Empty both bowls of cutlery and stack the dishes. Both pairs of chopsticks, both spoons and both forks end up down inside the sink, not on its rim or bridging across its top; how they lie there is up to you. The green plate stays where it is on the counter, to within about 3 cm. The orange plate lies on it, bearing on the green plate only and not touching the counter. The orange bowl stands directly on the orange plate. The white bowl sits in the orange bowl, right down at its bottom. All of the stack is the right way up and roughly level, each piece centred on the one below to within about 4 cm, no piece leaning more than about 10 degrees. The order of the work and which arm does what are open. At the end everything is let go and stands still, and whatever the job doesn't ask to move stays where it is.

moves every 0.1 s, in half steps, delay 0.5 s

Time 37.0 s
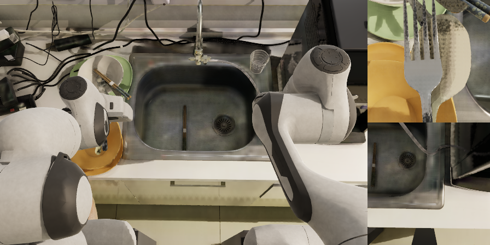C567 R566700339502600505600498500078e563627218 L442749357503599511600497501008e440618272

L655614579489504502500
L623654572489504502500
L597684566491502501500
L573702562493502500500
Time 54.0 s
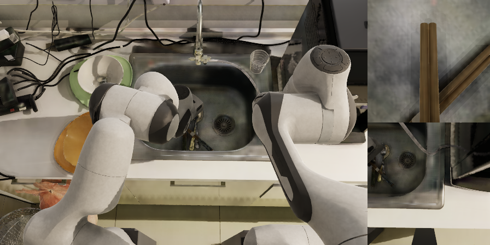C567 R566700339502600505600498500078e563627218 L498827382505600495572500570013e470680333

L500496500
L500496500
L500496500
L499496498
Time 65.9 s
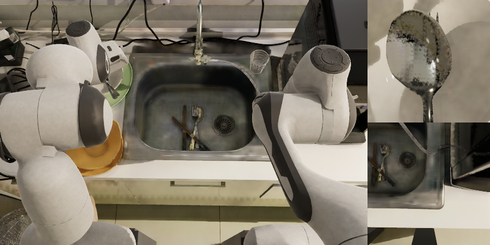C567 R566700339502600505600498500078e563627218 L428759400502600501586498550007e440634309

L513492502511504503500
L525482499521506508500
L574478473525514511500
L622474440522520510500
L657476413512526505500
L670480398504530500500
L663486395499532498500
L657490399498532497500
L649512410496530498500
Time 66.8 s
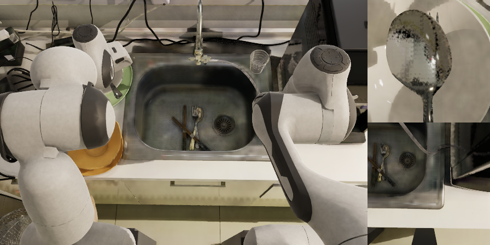C567 R566700339502600505600498500078e563627218 L435758401497599512589498545007e443633307

L647530419496530498500
L627574444497526499500
L611612468497524499500
L582654501497518499500
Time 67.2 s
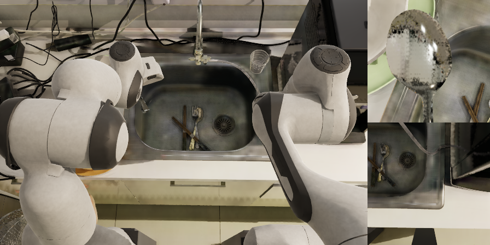C567 R566700339502600505600498500078e563627218 L463758387498599514596497529007e450629300

L561684525496512500500
L562694547496508500500
L572694560498506501500
L602676563
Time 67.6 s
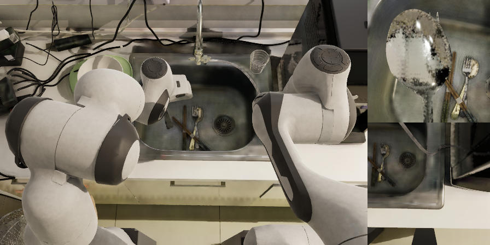C567 R566700339502600505600498500078e563627218 L485764376502599512599496514007e457632301

L624660562
L645642561
L652632562
L637626556
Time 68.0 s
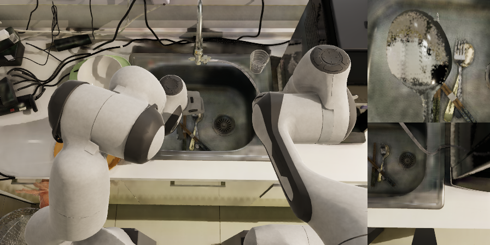C567 R566700339502600505600498500078e563627218 L493789377502599510600497509007e467647314

L620624555
L576608546
L541592539
L514560531
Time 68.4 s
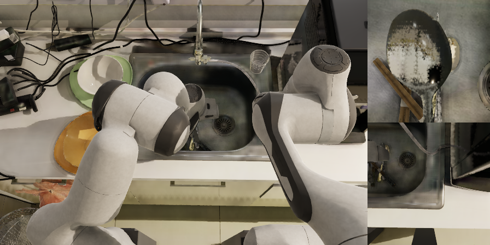C567 R566700339502600505600498500078e563627218 L512811383503599511600496507007e479668323

L501532525
L500510521
L503498517
L503496512
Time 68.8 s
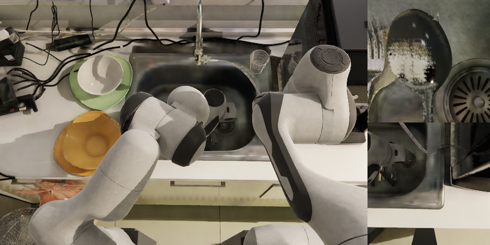C567 R566700339502600505600498500078e563627218 L527826386503599511600497505007e487685324

L502498511
L500500507
L500502504
hold
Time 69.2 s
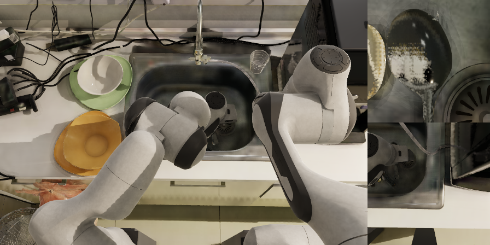C567 R566700339502600505600498500078e563627218 L527830388503599512600497505007e488692325

L500504500
L500504500
hold
hold
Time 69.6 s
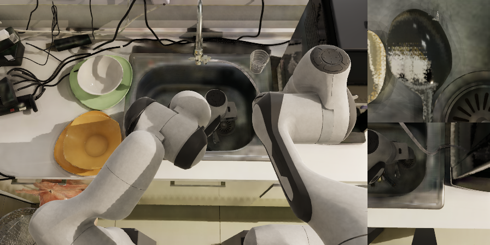C567 R566700339502600505600498500078e563627218 L528830389502599511600497509007e488692325

hold
hold
hold
hold
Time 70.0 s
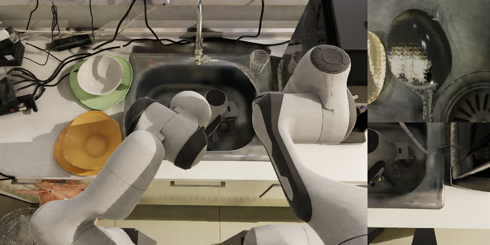C567 R566700339502600505600498500078e563627218 L528830389502599510600497508007e488692325

L497474499500502500526
L495450499500502500526
L463416489496502500517
L430388476494500501500
L387372457488500503500
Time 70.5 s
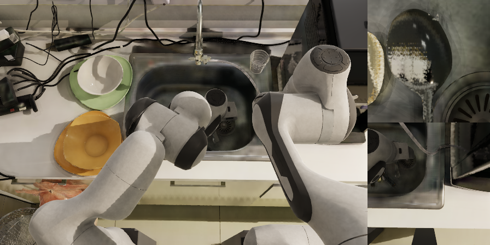C567 R566700339502600505600498500078e563627218 L528830390502599511600497508007e488692324

L356364443483498503500
L341360431483498503500
L341360422482500501500
L362348414483500498500
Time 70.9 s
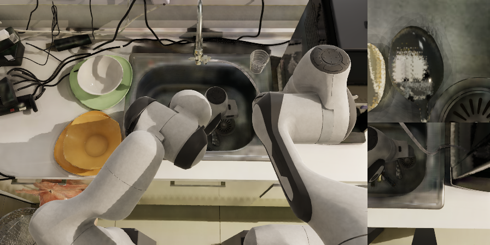C567 R566700339502600505600498500078e563627218 L527825391502599512600497506031e486687325

L384338413485500495500
L416322415489500493500
L438310418492500491500
L454304421495500491500
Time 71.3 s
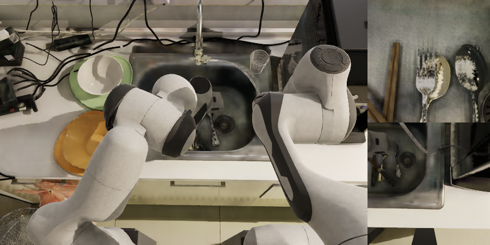C567 R566700339502600505600498500078e563627218 L506809390500600507600500508031e476668324

L457302423497502490500
L439312431498500489500
L419322441500500488500
L382350458502500487500
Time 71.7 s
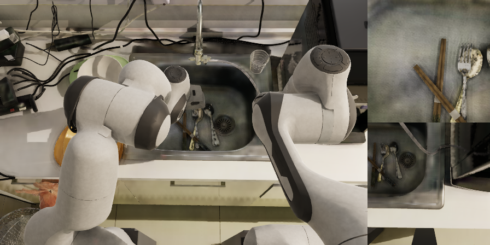C567 R566700339502600505600498500078e563627218 L491787384502600502600498509031e463648317

L358374472502498487500
L340408487502498487500
L332432498502498487500
L329448509500498488500
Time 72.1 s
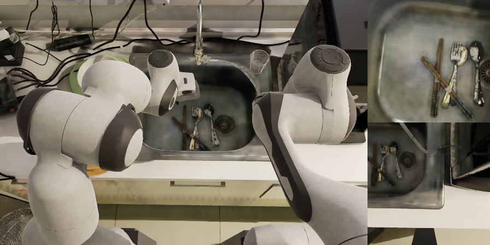C567 R566700339502600505600498500078e563627218 L485759379508600501599492510031e453630300

L332456515500498488500
L337456523500496488500
L342452530499496487500
L343452532499498487500
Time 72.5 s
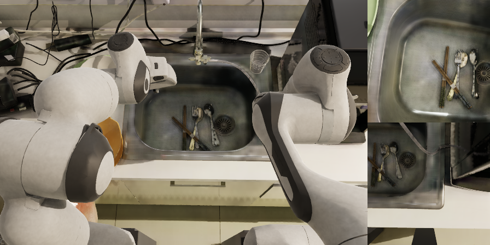C567 R566700339502600505600498500078e563627218 L463742381516599503598483511031e444622287

L343456536499498487500
L347464539499498487500
L349472542499498487500
L380484536496498489500
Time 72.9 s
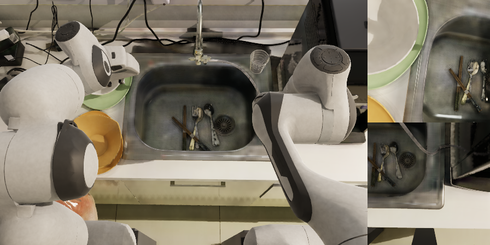C567 R566700339502600505600498500078e563627218 L437735386523597505596477513031e438622285

L408492528495498491500
L447504517495500496500
L477510509
L495512499
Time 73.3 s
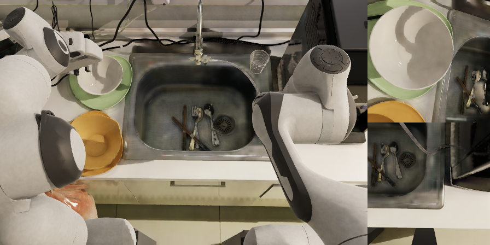C567 R566700339502600505600498500078e563627218 L413726391530595507594469514031e433623287

L498510492
L498508489
L498506489
L498506489
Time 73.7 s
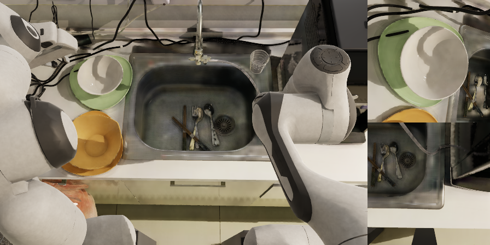C567 R566700339502600505600498500078e563627218 L402724396533594507593466514031e429625292

L498506492
L496504493
L497504495
L499502494
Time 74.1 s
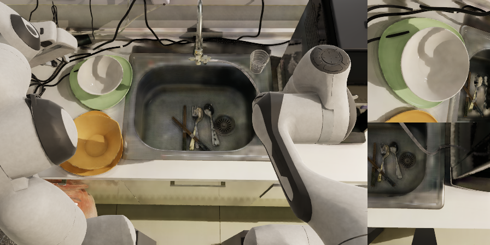C567 R566700339502600505600498500078e563627218 L402724396534594506593466514031e429625293

L500502496
L501500495
L501500497
hold
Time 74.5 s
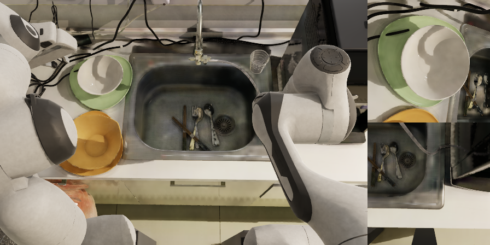C567 R566700339502600505600498500078e563627218 L402725395534594506593465515031e429626293

hold
hold
hold
hold
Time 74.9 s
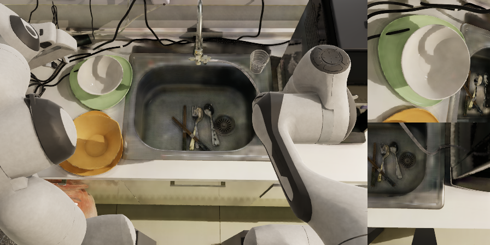C567 R566700339502600505600498500078e563627218 L402725395534594506593465515031e428626293

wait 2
L497526506
L494554517
L490596534
L484630549
L484652560
L483658570
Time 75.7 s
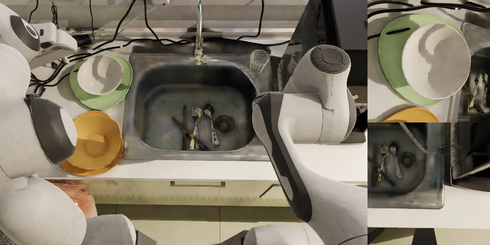C567 R566700339502600505600498500078e563627218 L402725395534594505593466514031e428626294

L489644572503498494500
L493628567505498493500
L501600557506498494500
L507578547506498494500
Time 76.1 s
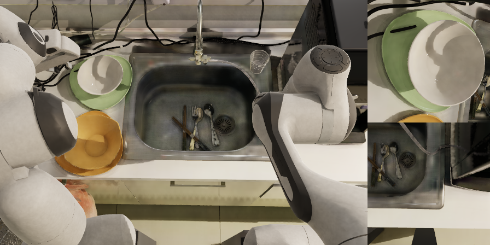C567 R566700339502600505600498500078e563627218 L400739397531595504594469515031e427631301

L511556538506498494500
L511542531508498493500
L506526526509498495500
L502516524507496496500
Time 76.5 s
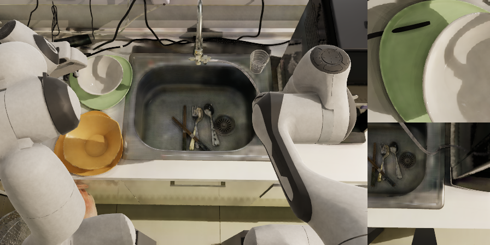C567 R566700339502600505600498500078e563627218 L399760402532595502594468515031e424640313

L500508523507496496500
L499506522506496494500
L499506522506496494500
L499506522506496494500
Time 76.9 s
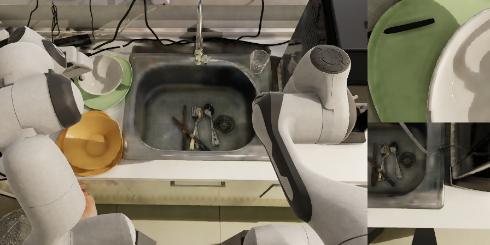C567 R566700339502600505600498500078e563627218 L401767404532595502594468514031e423645318

L499508519504498495500
L498508513
L498506508
L499502503
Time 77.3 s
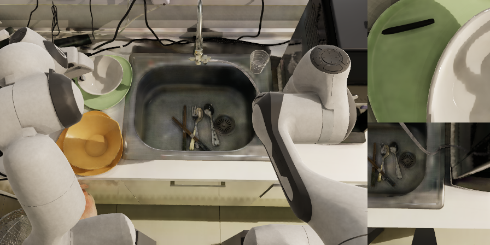C567 R566700339502600505600498500078e563627218 L401767405532595503593468515031e423645318

hold
L501496497
L501496497
L501496497
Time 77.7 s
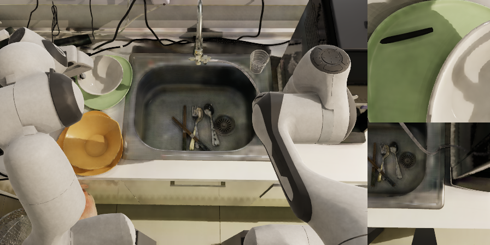C567 R566700339502600505600498500078e563627218 L401768407534594505593466515031e422646319

L501496497
L501496497
L502496496
L501496497
L501496497
L501496497500500500469
L501496497500500500469
L501496497500500500485
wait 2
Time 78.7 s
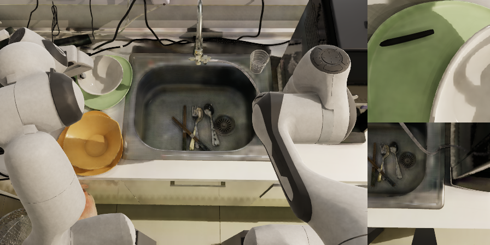C567 R566700339502600505600498500078e563627218 L401769408534594505593465515031e422647320

hold
hold
hold
hold
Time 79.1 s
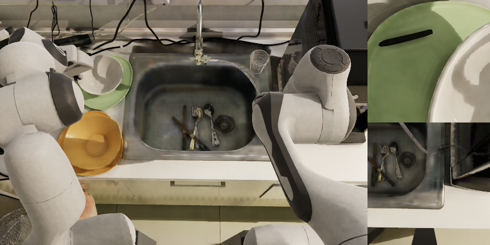C567 R566700339502600505600498500078e563627218 L401768408535594505593465515005e422647319

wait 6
R474510499500500504474 L501484497501500495496
R451520499501502509474 L501468497503500485496
R407538496500504516489 L502444487505500476496
R373552498501506522510 L502424480506502471496
R355562497501506525500 L502410452504502475497
R350566497499506526500 L506402427505502481497
R351568499499508526500 L511406401504500486497
R352568501497508527500 L517410383503500489497
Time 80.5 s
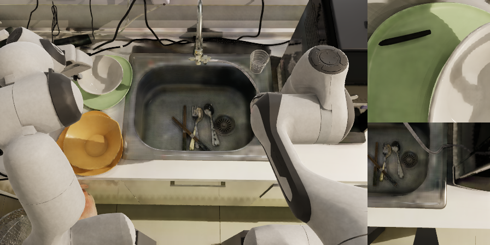C567 R562701338500600505600500500050e564627218 L401765407539592506591461515004e421645317

R352570501497508527500 L520430368502500492497
R353570502496508525500 L519446362501502495497
R353570502496508525500 L514468357
R351570503496508525500 L511484357
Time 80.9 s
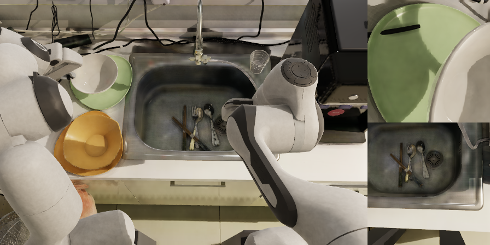C567 R541709337487599506599513498053e567626221 L399754399548588508586452514004e420638309

R351570503496508525500 L507492357
R350570504495510524500 L504496361
R348568505495508524500 L504500364
R346568509496506525500 L501502367
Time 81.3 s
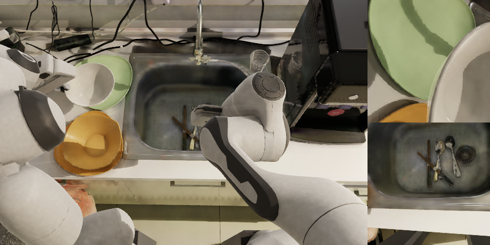C567 R519718336474596507596526496053e568622230 L400746380550586507585449514004e423628295

R345570512496504525500 L501526395
R345572516498504524500 L498546422
R346574518499506522500 L497566460
R347574520499506522500 L496578489
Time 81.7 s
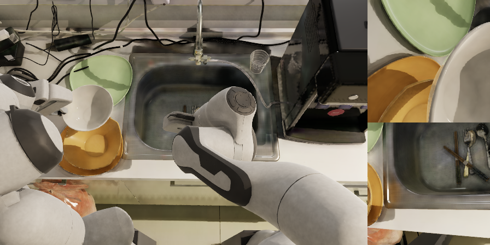C567 R498726334462592508592539492053e565619245 L401747358552585507584447514004e426622284

R370566520500506516500 L493576509
R396556519501506513500 L491574517
R434540522501504506500 L493562523
R463524519 L493550527
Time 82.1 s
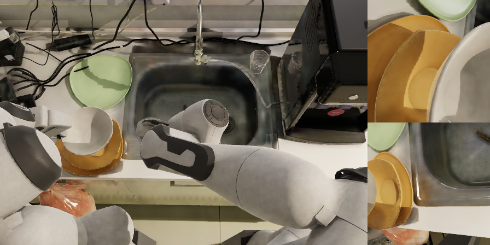C567 R476734333449586508585552490053e554619261 L402752342551585508584448514004e427621278

R483512515 L493532532
R493504511 L491520533
R496502509 L491512533
R495504507 L492510530
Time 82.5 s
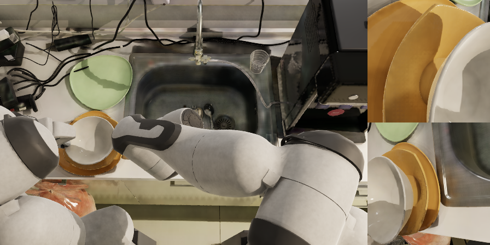C567 R460742333442581507580558488053e543622273 L402762339551586508585448514004e424622283

R495504507 L494510529
R495506503 L494510525
R495506503 L497510518
R496506500 L498508508
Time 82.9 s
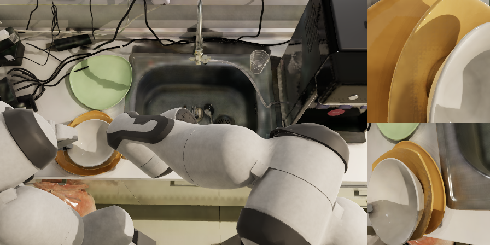C567 R458743334442581508580558488053e540623276 L402765340551586508585448514004e423624287

R498504501 L499504503
hold
L501494497
L501492497
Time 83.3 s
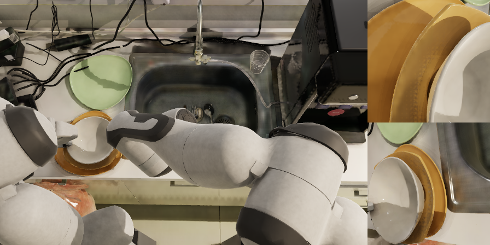C567 R458743335442581509580559488053e540624276 L401765343551586508585449513004e422625288

L501492497
L501492497
L501492497
L501492497
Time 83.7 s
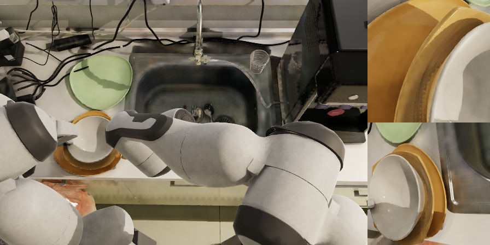C567 R458744335442581509580558487053e539624277 L401767344551586507585449513004e421626290

L501492497
L501494497
L500494496
L501496495
L501498495
L502500492
L501500495
L500500496
hold
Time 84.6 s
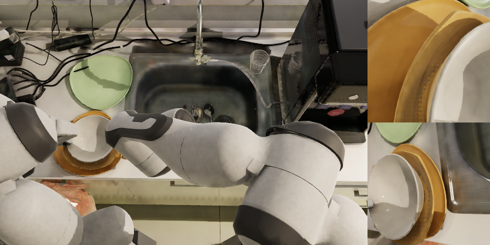C567 R458744335442581509580558487053e539624277 L401766344550586508585449513004e422625290

hold
hold
hold
hold
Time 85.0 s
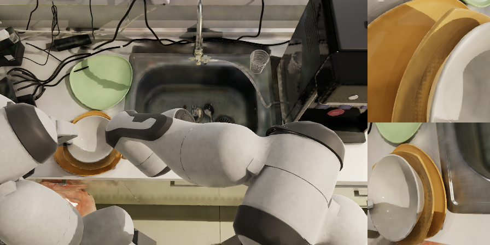C567 R458744335442581509580558487053e539624277 L401766343551586508585449513004e422625289

hold
L493488500500500500514
L486476496500500500514
R489516504 L474458492499496503513
R477536511 L465446483498494504500
R455566522 L454436462492486514500
R433596532 L448428442488476523500
R421620539 L445424430487470529500
R417632540 L447422425487466533500
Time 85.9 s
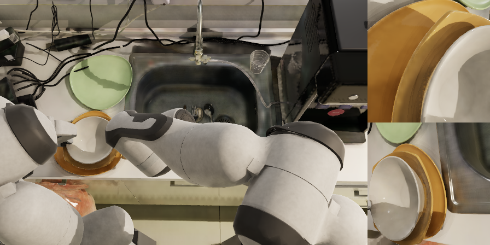C567 R458744335442581509580558488053e539624278 L400764344550586510585449513019e422624287

R422626534 L455432431489470532500
R431612529 L461442442489472529500
R442590524 L477466460493482520500
R451570519 L488486479494490513500
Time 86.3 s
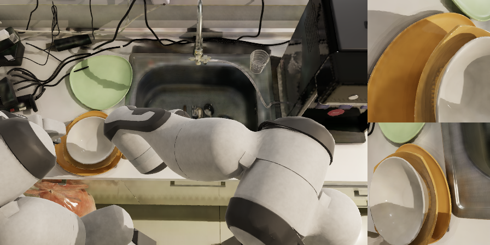C567 R453749338440580509579560489053e534628283 L391754338542590511587456524017e426621276

R460556514 L494500490493496509500
R467548510 L495508496492498507500
R477538509 L495510499492500507500
R485532506 L495508499494500506500
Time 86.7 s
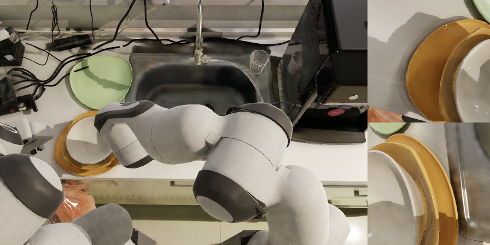C567 R444764341441581508580559488053e524638293 L384744330529595514587468538017e432618262

R490526506 L496508500496500505500
R491524505 L497506502
R493522504 L499506503
R493522504 L499504503
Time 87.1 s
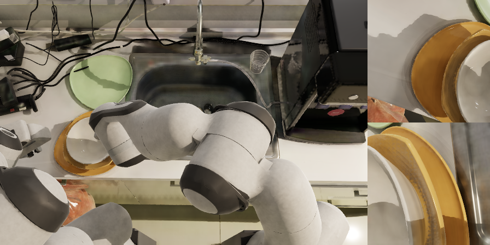C567 R440768342441580508580559488053e519643296 L384743328527595514587470539017e435618258

R492522502 L499504503
R494518501 L499504503
R497510502 L498504501
R499502503 L498504501
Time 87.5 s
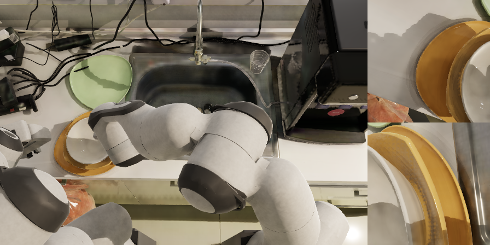C567 R439769343441580509580559488053e518644296 L384743328525596513587472540017e435618258

R501496502
R501494502
R502494499
R502494499 L498498504
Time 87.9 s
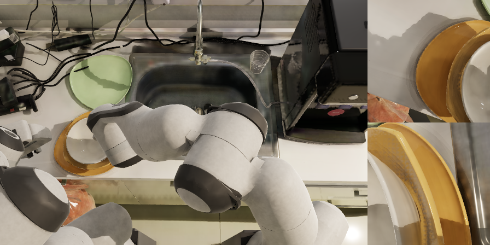C567 R438772343443581509580558488053e517646296 L384744328525596512587472540017e435618258

R503494498 L498498504
R503494498 L498498504
R503494498 L498498504
R503494498
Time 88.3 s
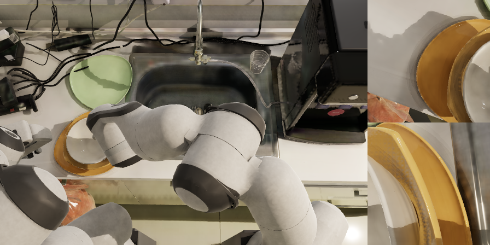C567 R438772343443581509580558487053e516647297 L384744328524596512588473540017e434618259

R503494498
R503494498
R503496498499500503460
R503496498499500503460
R503498498498500501464
R503498498498500501486
R504504495498500501488
R506508494497500499489
R506508494497500499489
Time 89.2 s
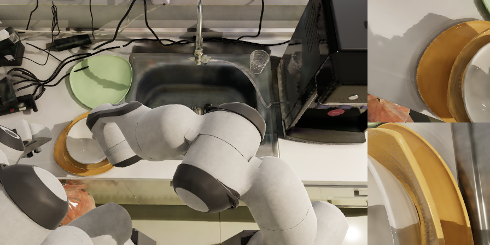C567 R438772343442581510580558487015e516646297 L384744329524596512588473540017e434618259

R506508494
R506508494
R504506495
R504506495
